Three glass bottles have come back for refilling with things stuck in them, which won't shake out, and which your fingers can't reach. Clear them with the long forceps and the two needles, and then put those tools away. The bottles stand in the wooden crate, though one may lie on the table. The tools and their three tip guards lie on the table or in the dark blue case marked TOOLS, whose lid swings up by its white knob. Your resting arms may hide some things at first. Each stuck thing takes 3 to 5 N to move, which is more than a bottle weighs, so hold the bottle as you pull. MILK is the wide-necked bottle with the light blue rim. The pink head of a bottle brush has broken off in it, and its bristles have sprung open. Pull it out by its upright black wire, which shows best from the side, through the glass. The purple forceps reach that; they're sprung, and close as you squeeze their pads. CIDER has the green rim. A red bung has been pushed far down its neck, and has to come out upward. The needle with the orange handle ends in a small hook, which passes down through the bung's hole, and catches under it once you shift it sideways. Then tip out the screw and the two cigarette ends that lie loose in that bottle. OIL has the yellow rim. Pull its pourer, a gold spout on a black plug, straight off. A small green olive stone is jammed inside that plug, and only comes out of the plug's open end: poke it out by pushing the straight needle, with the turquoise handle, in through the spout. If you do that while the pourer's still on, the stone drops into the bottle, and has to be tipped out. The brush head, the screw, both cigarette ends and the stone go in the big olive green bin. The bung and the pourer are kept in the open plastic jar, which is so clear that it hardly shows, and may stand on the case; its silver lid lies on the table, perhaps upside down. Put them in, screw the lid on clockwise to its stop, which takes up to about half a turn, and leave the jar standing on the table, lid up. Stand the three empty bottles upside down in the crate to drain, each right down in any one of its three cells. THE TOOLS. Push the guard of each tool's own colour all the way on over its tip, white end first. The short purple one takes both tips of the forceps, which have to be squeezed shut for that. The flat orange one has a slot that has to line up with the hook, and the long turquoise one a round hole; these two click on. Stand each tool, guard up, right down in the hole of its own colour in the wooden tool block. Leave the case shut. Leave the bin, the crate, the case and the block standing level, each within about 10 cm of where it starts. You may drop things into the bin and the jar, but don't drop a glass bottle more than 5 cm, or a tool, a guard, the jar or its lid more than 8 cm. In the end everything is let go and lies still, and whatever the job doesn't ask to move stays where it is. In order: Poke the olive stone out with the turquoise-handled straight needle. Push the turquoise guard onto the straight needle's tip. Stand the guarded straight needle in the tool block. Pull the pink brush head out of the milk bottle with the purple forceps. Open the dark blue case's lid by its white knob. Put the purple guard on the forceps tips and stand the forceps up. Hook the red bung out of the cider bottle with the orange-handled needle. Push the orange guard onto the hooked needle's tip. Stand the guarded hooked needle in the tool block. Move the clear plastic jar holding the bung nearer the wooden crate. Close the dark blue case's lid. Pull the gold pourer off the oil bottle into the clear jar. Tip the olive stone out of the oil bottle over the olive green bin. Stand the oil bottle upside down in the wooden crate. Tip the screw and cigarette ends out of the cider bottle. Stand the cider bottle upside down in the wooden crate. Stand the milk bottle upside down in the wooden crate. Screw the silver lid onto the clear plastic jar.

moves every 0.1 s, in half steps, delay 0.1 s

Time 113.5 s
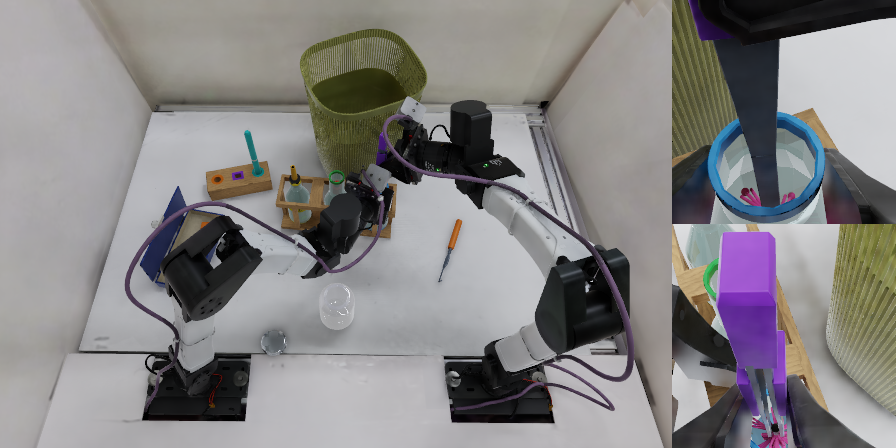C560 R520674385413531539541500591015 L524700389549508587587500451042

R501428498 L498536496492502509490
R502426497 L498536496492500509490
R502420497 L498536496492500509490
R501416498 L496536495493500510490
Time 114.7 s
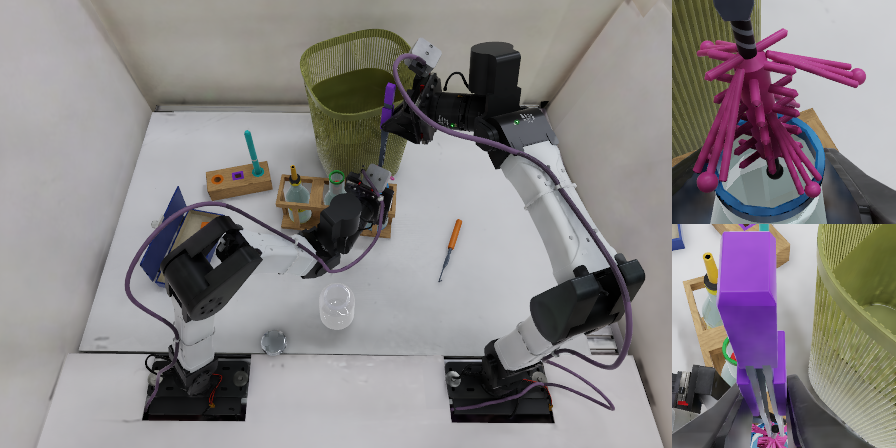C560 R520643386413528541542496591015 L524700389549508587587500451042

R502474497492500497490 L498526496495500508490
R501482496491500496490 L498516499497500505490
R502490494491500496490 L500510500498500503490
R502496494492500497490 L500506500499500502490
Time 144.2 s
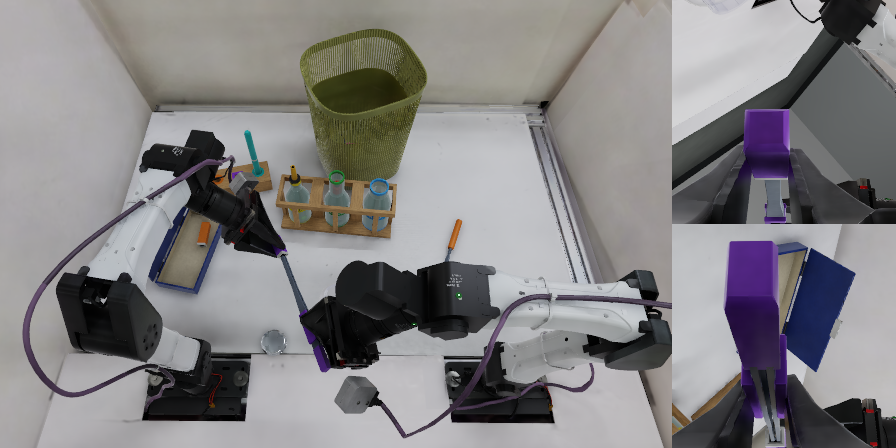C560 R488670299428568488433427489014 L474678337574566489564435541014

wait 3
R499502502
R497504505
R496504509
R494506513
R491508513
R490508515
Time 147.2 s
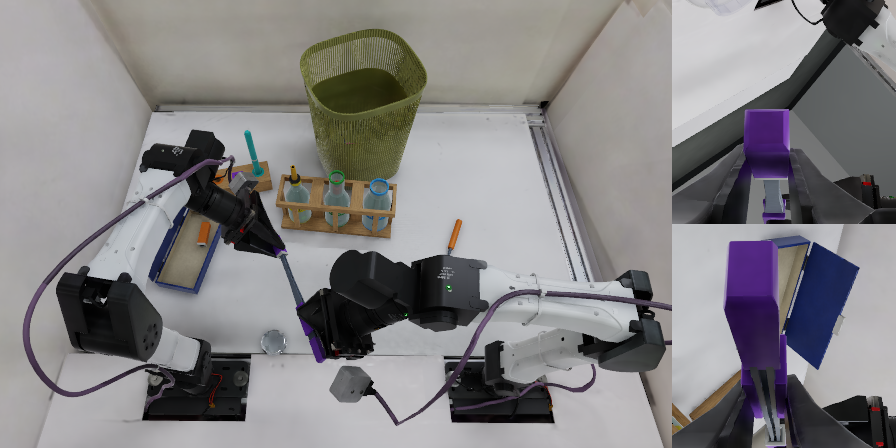C560 R486671303428569488432427489014 L474678338574567489565435541014

R498500503
R497502508
R492504516 L500500500504496501490
R489506524 L498500499508492505490
R485508531 L496502499504488505490
R485512531 L492504497499486504490
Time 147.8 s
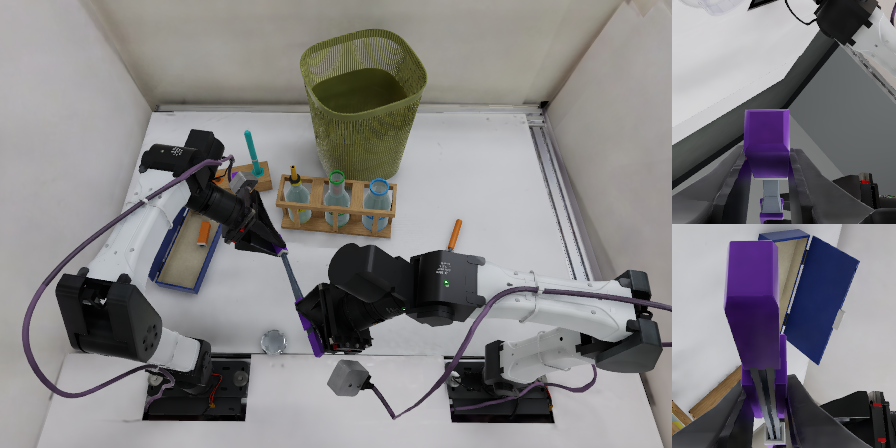C560 R486671306428568488432427489014 L474677338574566492563434541014

R482512531 L493506496494492501490
R480514535 L495506492489498498490
R477512535 L499502490488502497490
R479512536 L503502485484508495490
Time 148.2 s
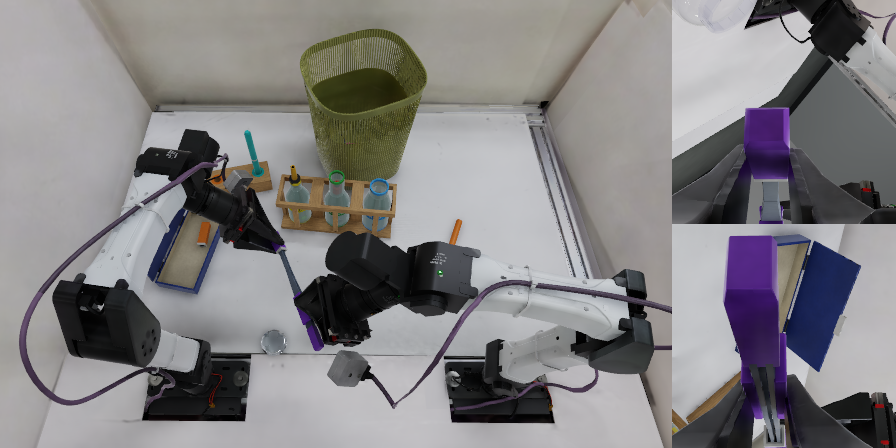C560 R485672308429569485432427489014 L473678340574567495562435543014

R478512538506504502490 L506500483482512491490
R481508533508504503490 L507494478487518491490
R481502529508504505490 L510484473491522492490
R483496527510504507490 L510476473498518492490
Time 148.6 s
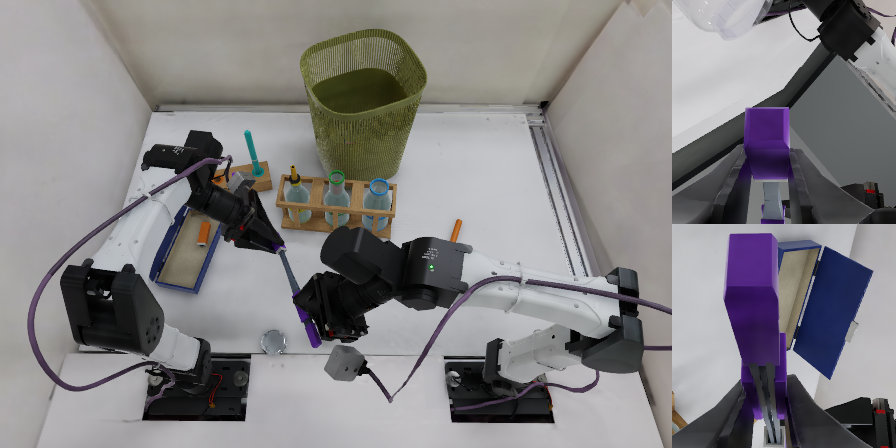C560 R484674310430570484431428490014 L473680340574566488564436542014

R485494523508504505490 L510476478505514496490
R487496520507502504490 L505484482509508501490
R489496517507502504490 L500486488514504504490
R490496515507500504490 L499486490513498506490
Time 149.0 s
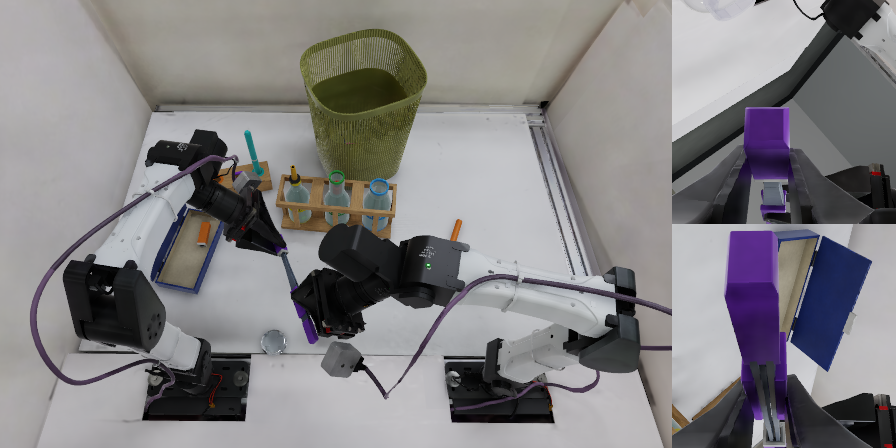C560 R483674311430570486431428490014 L474679339574565486565435539014

R491496513507500504490 L499486487513494506490
R492496509 L499488487503494502490
R493498507 L500492486494496498490
R493498507 L501496484489498498490
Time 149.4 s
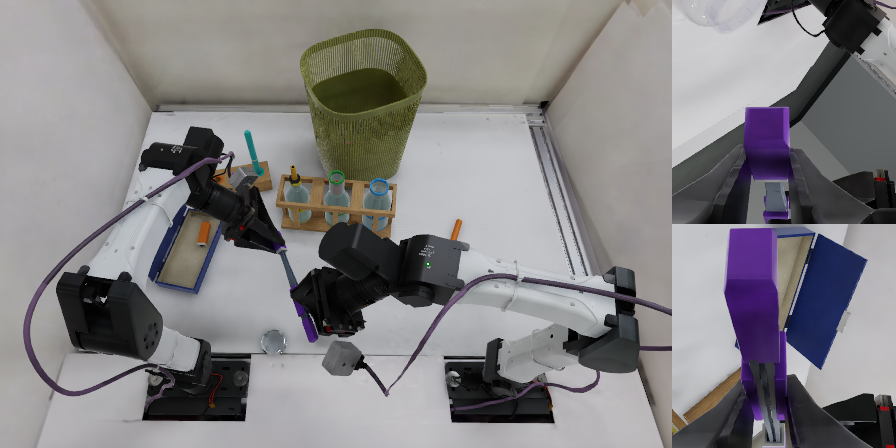C560 R483673311430570486432428487014 L473678340573567492565434537014

R493498507 L501498484489498498490
R493498507 L501498484489498498490
R493498507 L501498484489498498490
R493498507 L501498484489498498490
R493498507 L501498484489498498490
R493498507 L501496484489498498490
R493498507 L501496484489498498490
R496496499499502504521 L501496484489498498490
R495496492499502504521 L501496484489498498490
R497496493499502504519 L501496484489498498490
R504504486 L498502492
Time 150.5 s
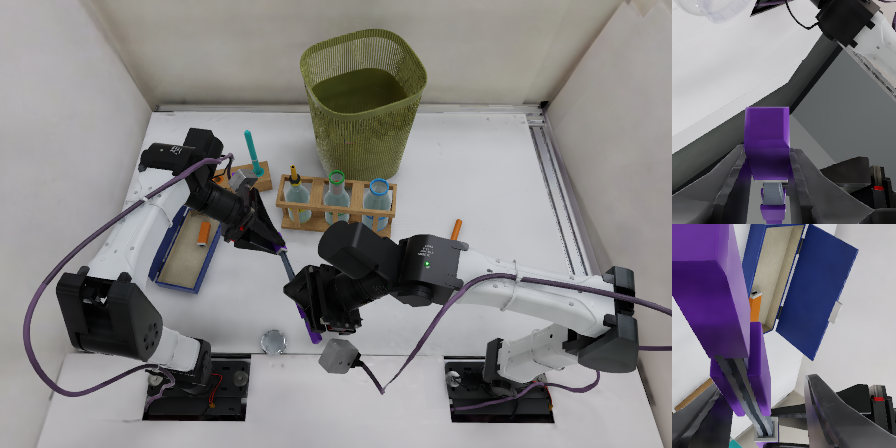C560 R481671313426567490435426486034 L474677338575565489563435542014

R512514482494498494500 L498504499
R516516479493498493500 L498504503
R524510482493498493500 L497506505506502502490
R533502486492500490500 L498506506
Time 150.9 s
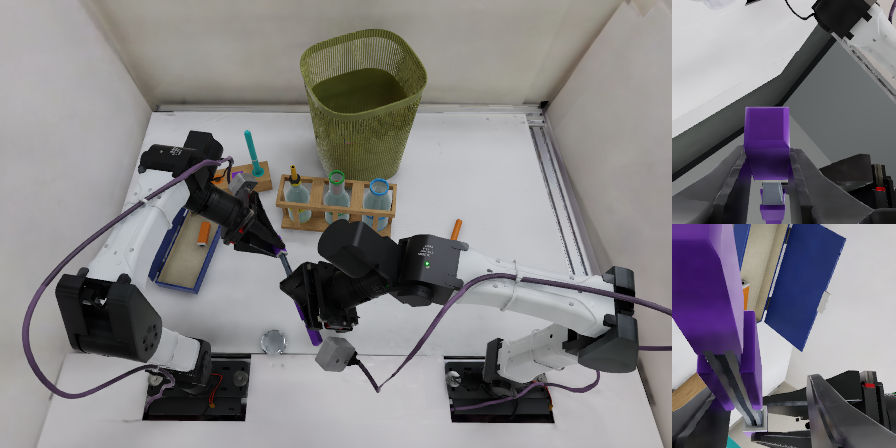C560 R481671314426566490435425486034 L474677337575565489563435542014

R549488491492500490500 L498506506
R563472491492498490500 L498506503
R568460491494498494500 L498506503
R563456484495496497500 L498506503
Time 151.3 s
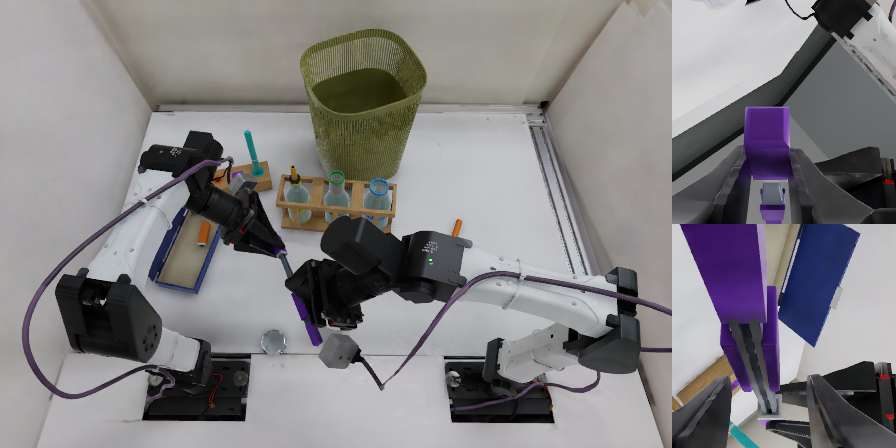C560 R484669316427568492433427488034 L474677337575565489563435542014

R550474475493492496500 L498504503
R537492472492492495500 L498504503
R528502475491492492500 L498504503
R524504475492492495500 L498504503
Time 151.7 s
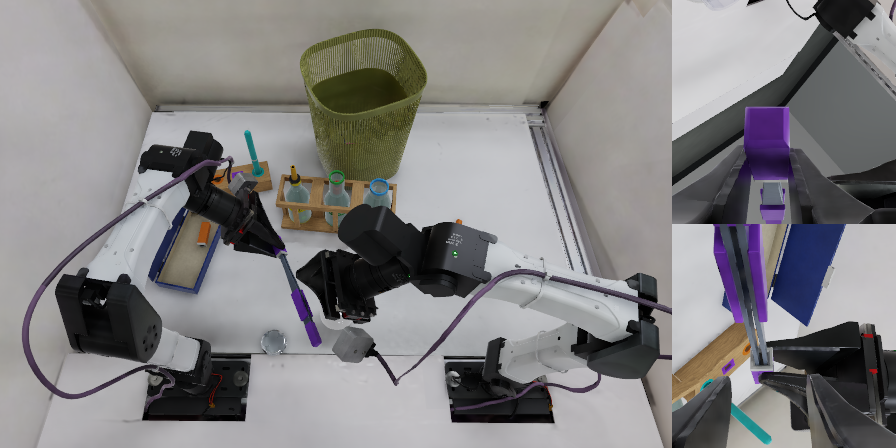C560 R488665316426567493434426488034 L474677337575565489563434541014

R524502475492492495500 L499504502
R521500475492494495500
R520500480493494496500
R515498484495496497500
